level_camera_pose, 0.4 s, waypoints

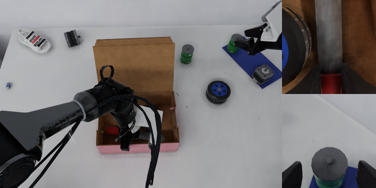R 322 634 561, -58 57 58, 71 0 71, 53. L -35 683 261, 15 99 -1, -14 1 -99, 20. Camera 706, -2 87 49, 100 2 0
R580658390442557558571500571053 L491671315515599499486501401020

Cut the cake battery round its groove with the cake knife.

R581658390442557558571500570053 L491671315514599499486501401015
